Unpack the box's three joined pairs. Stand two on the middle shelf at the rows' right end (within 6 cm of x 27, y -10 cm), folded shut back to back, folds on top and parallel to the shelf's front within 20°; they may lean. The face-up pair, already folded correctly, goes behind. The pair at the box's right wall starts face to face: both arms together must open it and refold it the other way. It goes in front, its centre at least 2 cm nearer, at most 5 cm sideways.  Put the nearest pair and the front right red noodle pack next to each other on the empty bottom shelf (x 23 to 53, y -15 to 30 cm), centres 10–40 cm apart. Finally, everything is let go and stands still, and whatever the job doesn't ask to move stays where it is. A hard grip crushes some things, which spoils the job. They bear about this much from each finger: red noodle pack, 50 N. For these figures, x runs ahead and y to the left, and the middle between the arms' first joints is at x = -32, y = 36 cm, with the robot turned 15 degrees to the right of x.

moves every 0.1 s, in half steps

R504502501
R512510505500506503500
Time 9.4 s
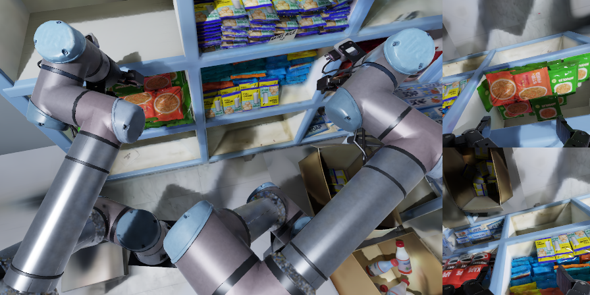C561 R585650376504587549400501507087 L429652384501587548400499503088

R526522513498514506500
R545538519496522510500
R564558527494532516500
R581576532493542520500
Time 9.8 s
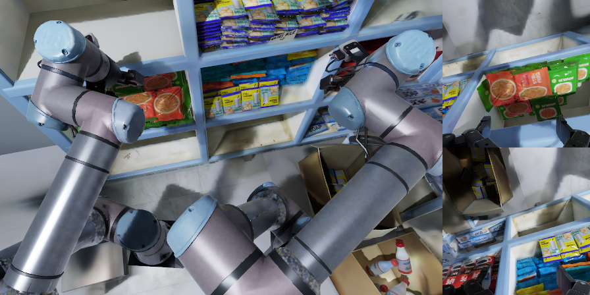C561 R590654378505588547401497515087 L429652384501587548400499503088

R597596535490550523500
R610614536490560526500
R621632535489568528500
R628648531489574530500
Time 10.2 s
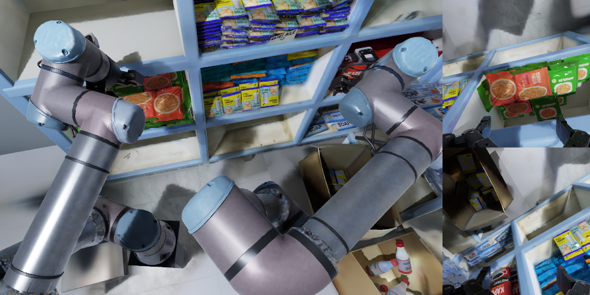C561 R602666382506590542408488538087 L429652384501587548400499503088

R630664525488580532500
R630680516488586532500
R627692508486592533500
R620702497486596533500
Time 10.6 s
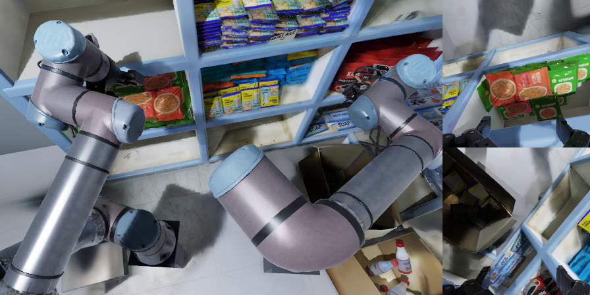C561 R616684385507593536425481564087 L429652384501587548400499503088

R611710486486598533500
R602714475486600531500
R590716465486600531500
R575716454486600528500
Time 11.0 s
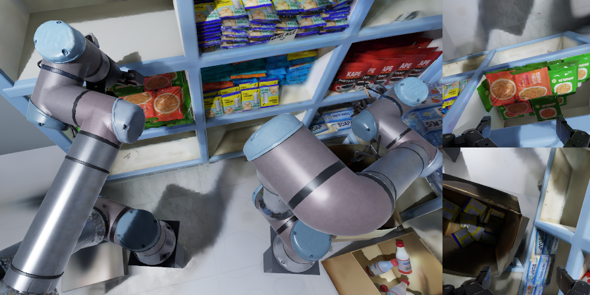C561 R630709383507596528460477589087 L429652384501587548400499503088

R562712445486600525500
R547704438486598525500
R536694433486596522500
R523682429487592521500
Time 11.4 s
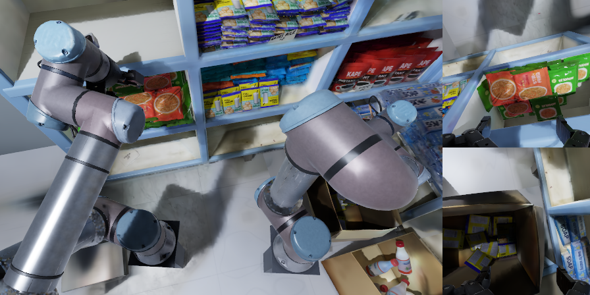C561 R638737376506598518507481598087 L429652384501587548400499503088

R513668428487588518500
R504654429487582515500
R497638431488576513500
R492622434489568512500
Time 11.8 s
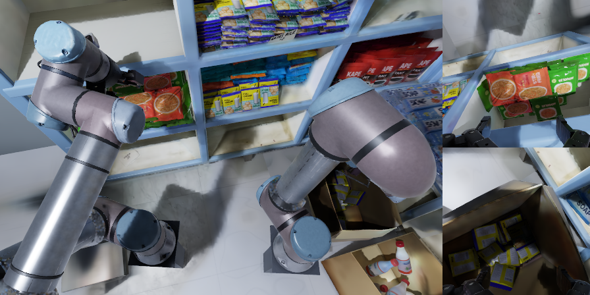C561 R639754369505599512538487592087 L429652384501587548400499503088

R488604441491560510500
R488584450492550506500
R488566460493540505500
R491546471495528503500
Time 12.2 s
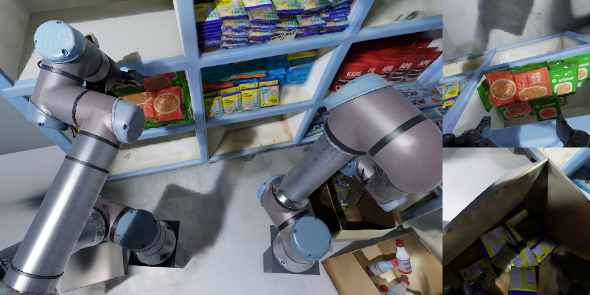C561 R637766362503600507559492580087 L429652384501587548400499503088

R493530481497518503500
R496518489499510501500
R498510493
R500506497
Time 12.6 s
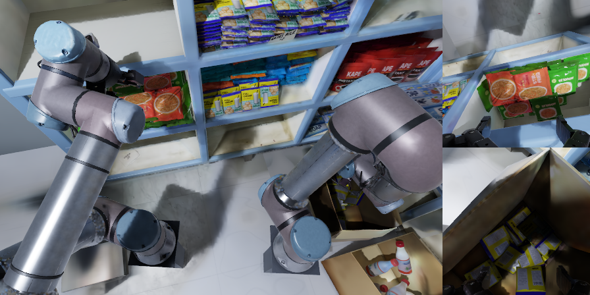C561 R636770360503600506565494576087 L429652384501587548400499503088

hold
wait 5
R503508503499502501500
R512530508496506502500
R525566517492514503500
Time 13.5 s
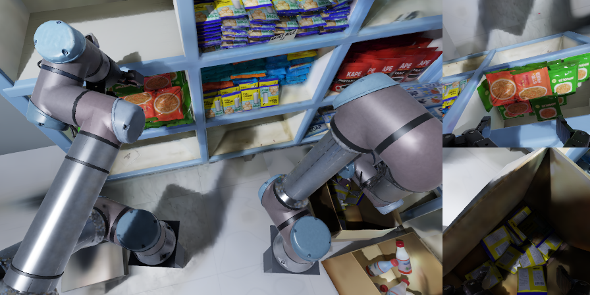C561 R637771359503600505566494575087 L429652384501587548400499503088

R534610528488520505500
R537654533483526507500
R533692535481530507500
R523716531481532507500
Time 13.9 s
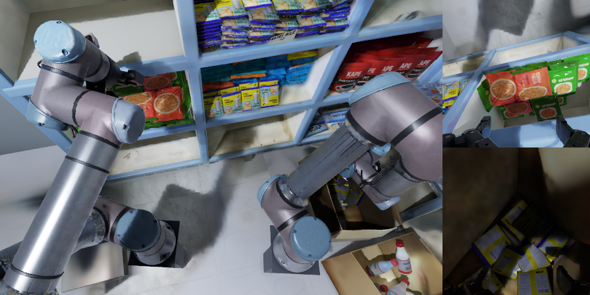C561 R641788363500600498574501568087 L429652384501587548400499503088

R511720523479532506500
R501704517483528504500
R495662509485522502500
R493610505492514501500
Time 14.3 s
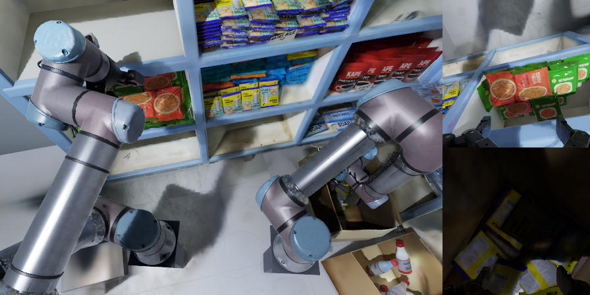C561 R643810365497600492581507559087 L429652384501587548400499503088

R495564503494508500500
R496534502
R497516503
R497506503
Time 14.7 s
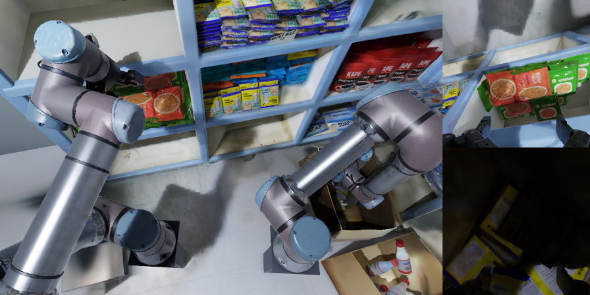C561 R642818365497599489583508556087 L429652384501587548400499503088

R499502501
R500500503
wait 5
R502502507506514505500
R502506515513528509500
R504514520516536512500
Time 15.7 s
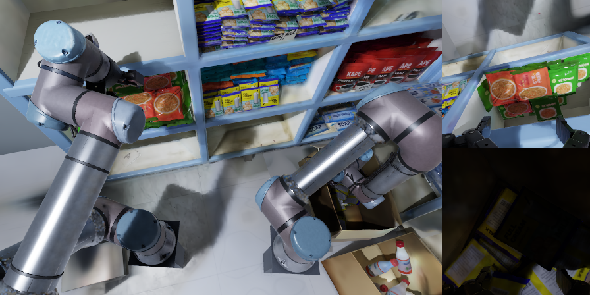C561 R642818366496599490584509554087 L429652384501587548400499503088

R507522519518538513500
R504530514513528509500
R503534508509520508500
R497534503504510504500
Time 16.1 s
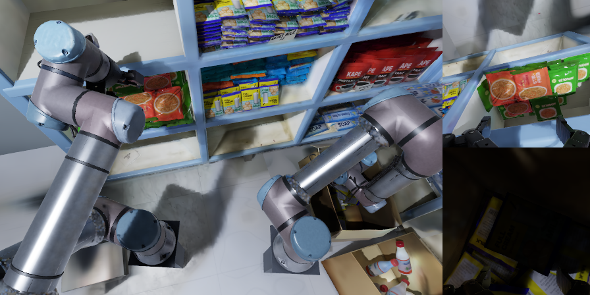C561 R642821368490599498590510542087 L429652384501587548400499503088

R492532501503506503500
R485522490502502504500
R481514483500502506500
R476506476499502507500
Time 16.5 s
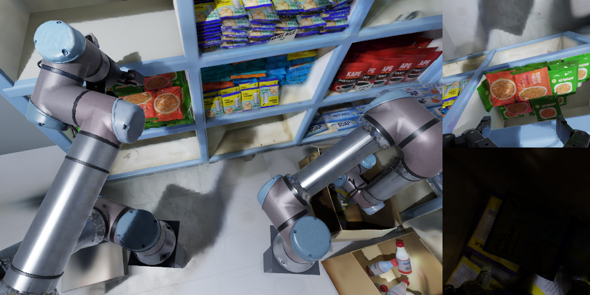C561 R641824368489599499591511540087 L429652384501587548400499503088

R474502472499502510500
R471498469499502513500
R470496471500502516500
R473494470501494514500
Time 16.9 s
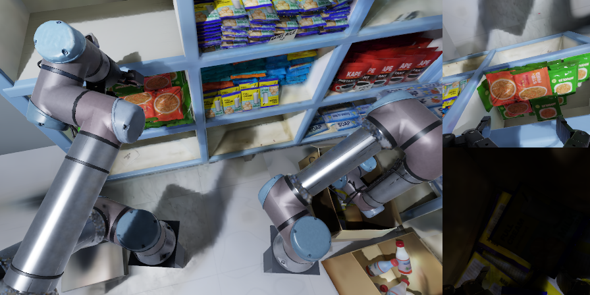C561 R637825364483599499590516540087 L429652384501587548400499503088

R474494469502488515500
R477494469504478514500
R478494467505472512500
R477496469508468509500
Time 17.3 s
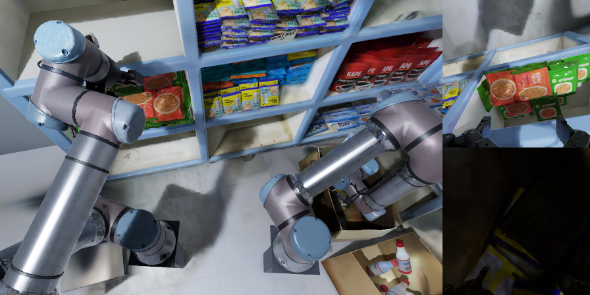C561 R634824361478598498587520545087 L429652384501587548400499503088

R477496469507468507500
R474498469507472504500
R473498470507474501500
R480498480506482500500
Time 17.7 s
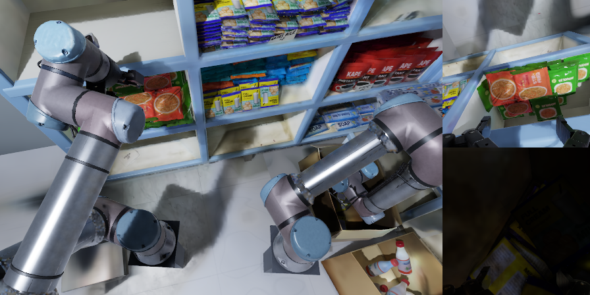C561 R631824357476597498579521558087 L429652384501587548400499503088

R486498485503488500500
R499490489503492500500
R509482490
R516472491
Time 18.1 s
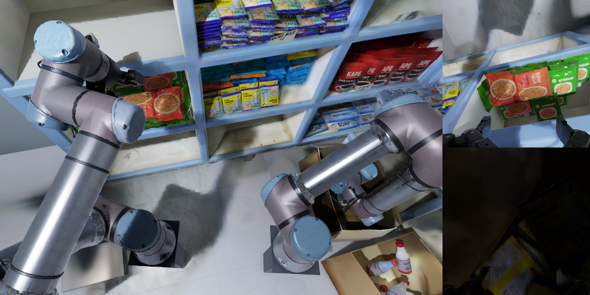C561 R630823355476597498576520561087 L429652384501587548400499503088

R518466492
R523470501500490497500
R525474511501480496500
R527484521501472493500
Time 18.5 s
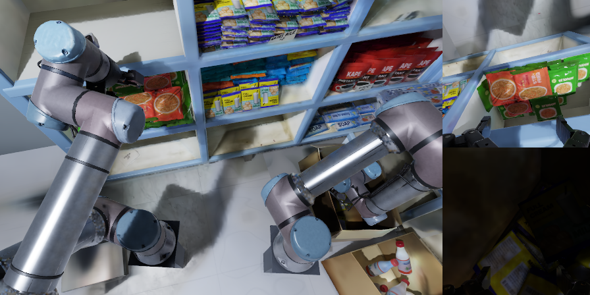C561 R632820355476597498575520563087 L429652384501587548400499503088

R527492530502464491500
R528496535504460490500
R528500538504458490500
R528502538504458490500
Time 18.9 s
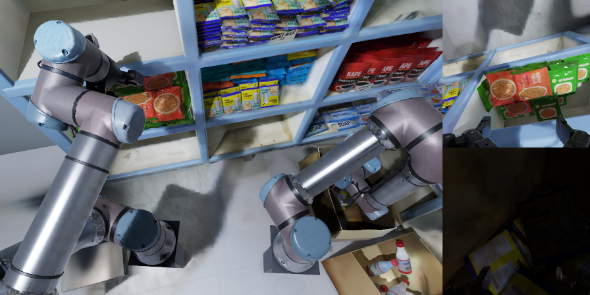C561 R636819359481598496564516575087 L429652384501587548400499503088

R526502537504460490500
R520504529502468494500
R517504526502470494500
R517504526502472494500
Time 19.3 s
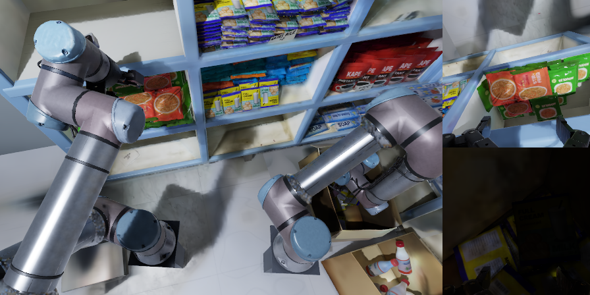C561 R638819363484599494554513583087 L429652384501587548400499503088

R514504523502474494500
R514504523502474494500
R514504523502476494500
R514504520501476496500
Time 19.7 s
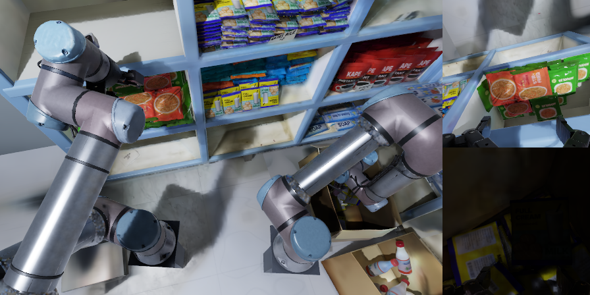C561 R640820366488599494543511589087 L429652384501587548400499503088

R512504519501478496500
R509502514501484496500
R508502512501486496500
R506502511501488496500
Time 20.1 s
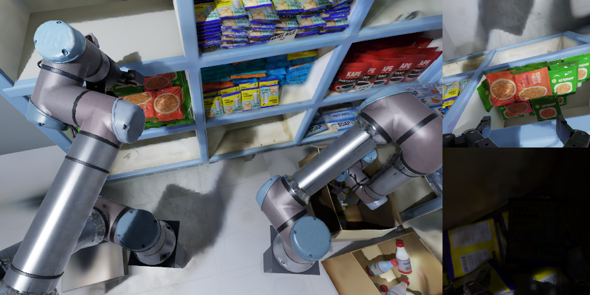C561 R641820368490599493537510593087 L429652384501587548400499503088

R508502512500488497500
R508502512500488497500
R508504509500488497500
R506504508500488497500
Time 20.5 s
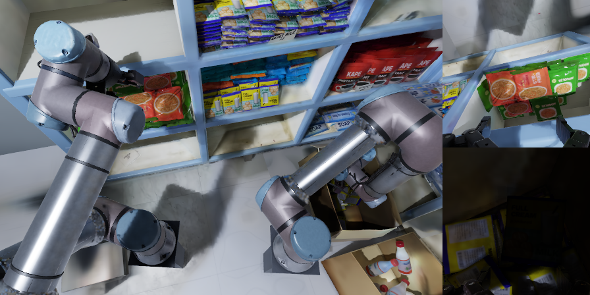C561 R642820369491599493532509594087 L429652384501587548400499503088

R506504508501488499500
R505502507501492499500
R505502507501492499500
R503504505501494499500
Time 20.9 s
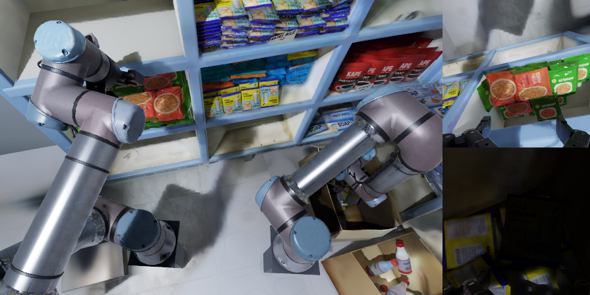C561 R643820370492599493529509595087 L429652384501587548400499503088

R503504505501494499500
R503506505500494497500
R503506505500494497500
R505506507500492497500
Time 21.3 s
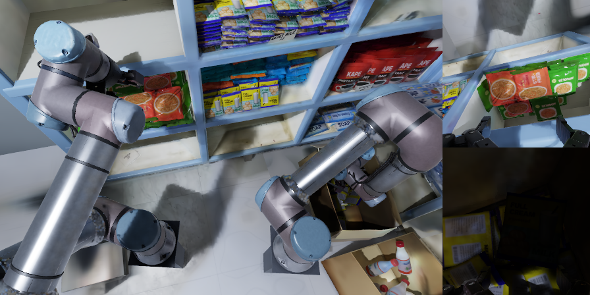C561 R643821371493600493526508596087 L429652384501587548400499503088

R505506507501492499500
R505504507501492499500
R505504507501492499500
R503504505
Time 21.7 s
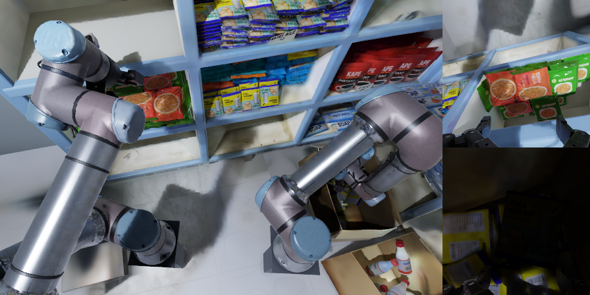C561 R644821372494600493523508597087 L429652384501587548400499503088

R502504504
hold
hold
hold
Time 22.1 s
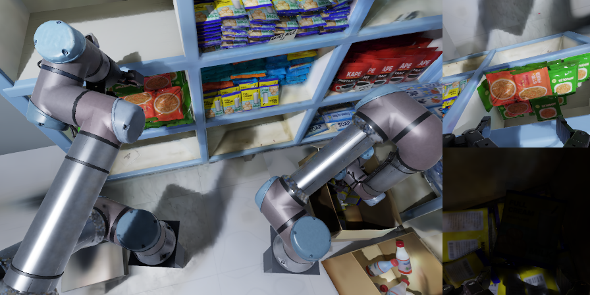C561 R644821372495600493521508597087 L429652384501587548400499503088

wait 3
R500500503499496504500
R503500505501492508500
R500502506501492508500
R502502504502494507500
R503508503
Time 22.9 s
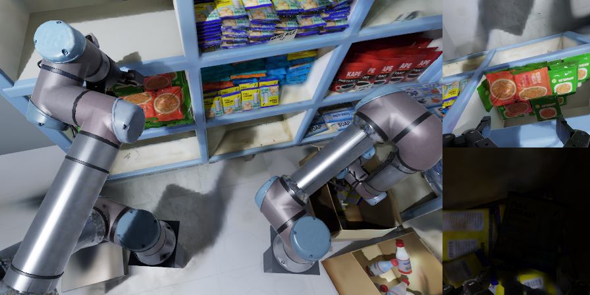C561 R644822373492599493518508598087 L429652384501587548400499503088

R504514501
R503522500
R503526500
R501520496500504500500
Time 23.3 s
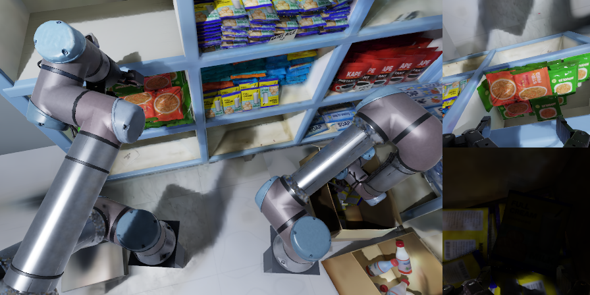C561 R644824373491599493517508598087 L429652384501587548400499503088

R498514493500506497500
R495508490500508497500
R492504488500508497500
R489502488501514499500
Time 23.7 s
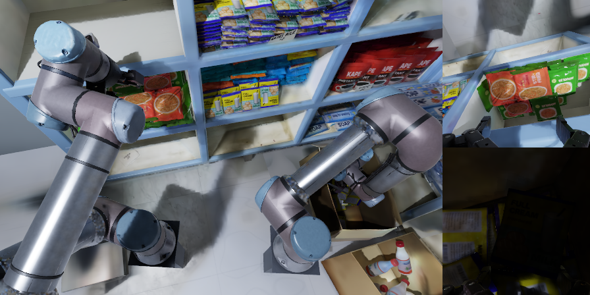C561 R644825372492600494520508598087 L429652384501587548400499503088

R490502491503518503500
R490502494504522504500
R489502498506524505500
R489502498506526505500
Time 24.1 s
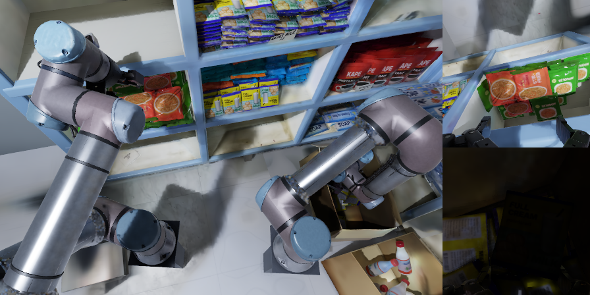C561 R643826371491600496526507596087 L429652384501587548400499503088

R489502498507526507500
R489502498507528507500
R489502498507528507500
R487500499507524507500
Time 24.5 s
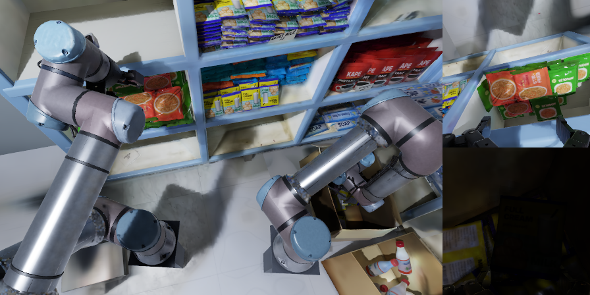C561 R641826371488599500538504592087 L429652384501587548400499503088

R486500501507522507500
R489500501507518507500
R490500502507512507500
R490500502506508505500
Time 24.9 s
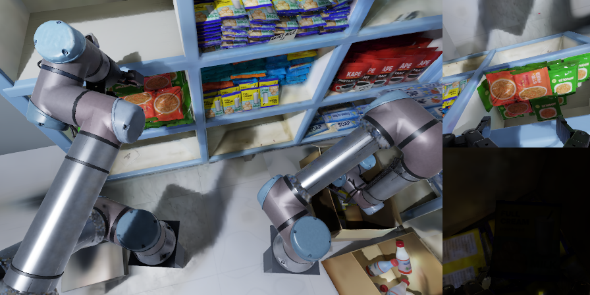C561 R640826372486599504544503590087 L429652384501587548400499503088

R492500503506504505500
R492500503503502505500
R492500503503502505500
R490502502503502505500
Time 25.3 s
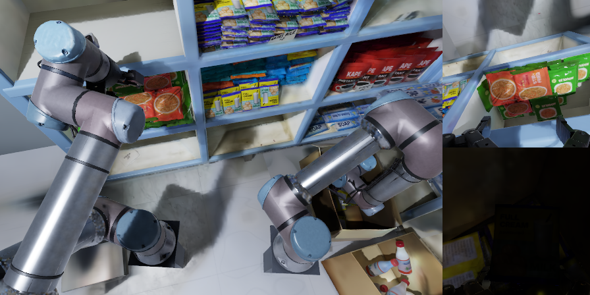C561 R639826372484599506545502589087 L429652384501587548400499503088

R492502503504502504500
R493500502504502504500
R493500502504500504500
R493500502504500504500
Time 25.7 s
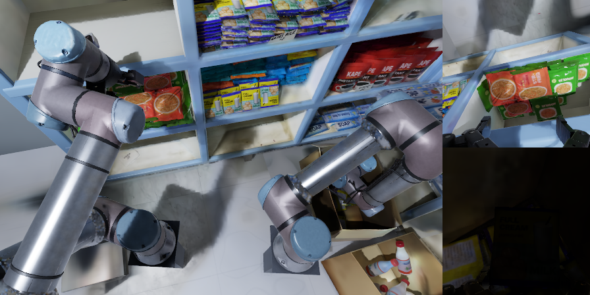C561 R638826373483598508546501589087 L429652384501587548400499503088

R492500503504500504500
R492500503505500507500
R493500502503500505500
R494500500
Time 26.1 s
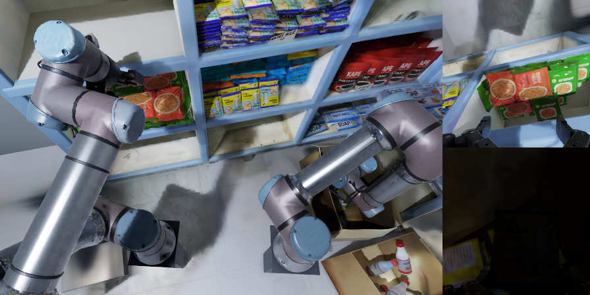C561 R637826373481598510546500589087 L429652384501587548400499503088

hold
hold
hold
hold
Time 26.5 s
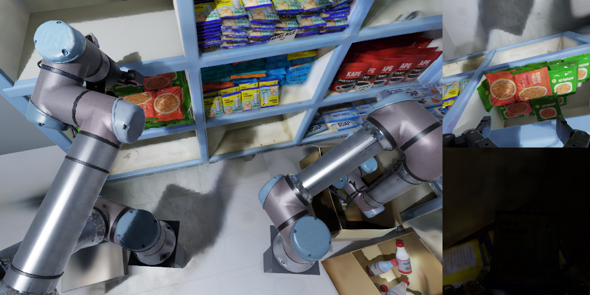C561 R637826373480597510545500589087 L429652384501587548400499503088

R501500499500502500482
R500500500500502500482
R500500500500502500482
hold
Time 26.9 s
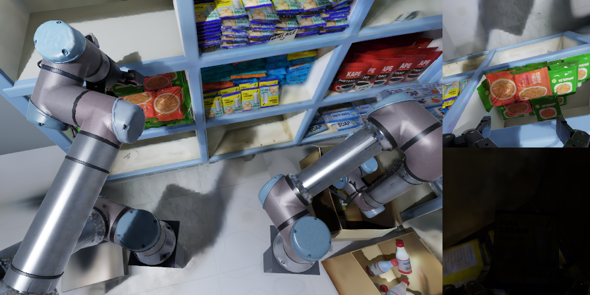C561 R637826373480597510546500589086 L429652384501587548400499503088

R500500500500500500484
R500500500500500500484
R500500500500500500484
R503490500501498499490
R511462502505494491490
R524420503507486483490
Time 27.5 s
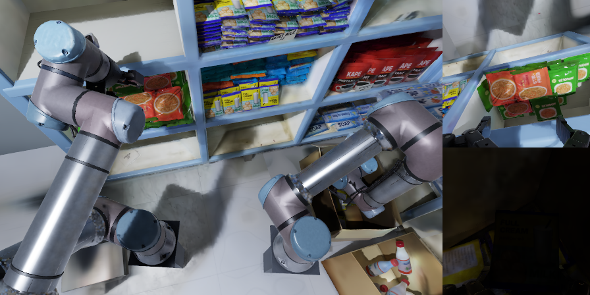C561 R637825373480597511546500589085 L429652384501587548400499503088

R540368503512476471490
R548318500516466458490
R548276494518458446490
R540244485518452438490
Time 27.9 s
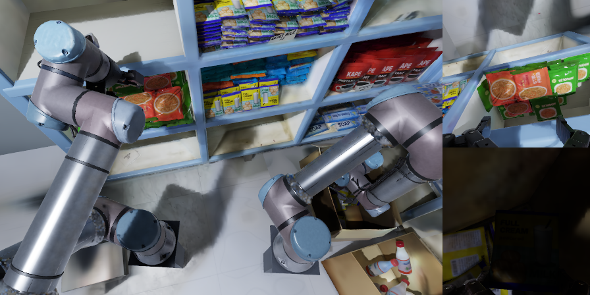C561 R642806373494599515533488594085 L429652384501587548400499503088

R526294486513460450490
R513284474512458444490
R496278465511456440490
R483262453509452433490
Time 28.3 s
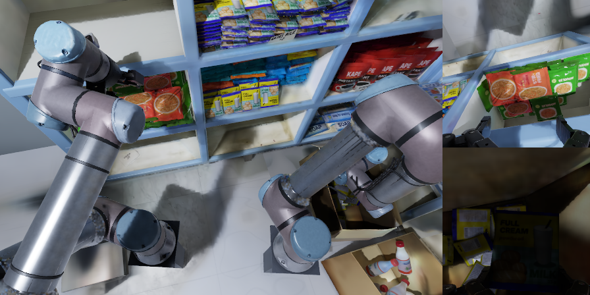C561 R644782371511597520515478596085 L429652384501587548400499503088

R465260443506452427490
R452274436503452428490
R444300434499458429490
R441334437498464436490
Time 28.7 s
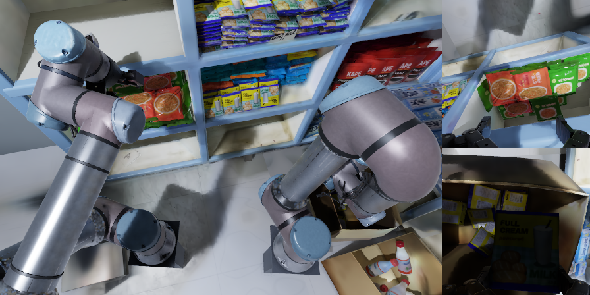C561 R640754364534590528488475596085 L429652384501587548400499503088

R444370445497470446490
R456408459498478460490
R470442473497486473490
R482466484498492485490
